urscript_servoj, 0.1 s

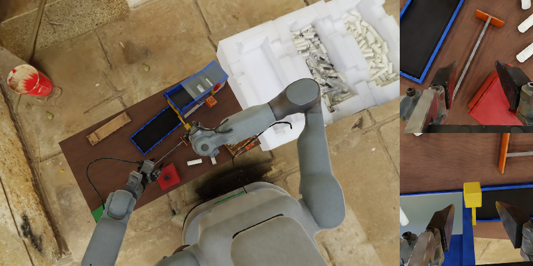R joints 17 69 -74 109 -39 10 -72, 408 47 303, 33 11 -94, -31 95 0, 49. L joints -26 5 92 -125 -60 27 15, 325 235 315, 33 -47 -82, -74 -67 9, 43. Camera 275 58 1493, 8 -4 -100, -38 -92 0
servoj([0.2977, 1.2103, -1.2900, 1.8960, -0.6851, 0.1825, -1.2490]) # right
rq_move(133) # right
servoj([-0.4491, 0.0959, 1.6108, -2.1810, -1.0424, 0.4723, 0.2679]) # left
rq_move(146) # left

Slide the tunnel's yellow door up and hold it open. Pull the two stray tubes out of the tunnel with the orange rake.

servoj([0.3279, 1.2190, -1.3189, 1.8984, -0.6744, 0.1691, -1.2321]) # right
rq_move(135) # right
servoj([-0.4368, 0.1042, 1.5716, -2.1333, -0.9370, 0.5324, 0.3822]) # left
rq_move(143) # left
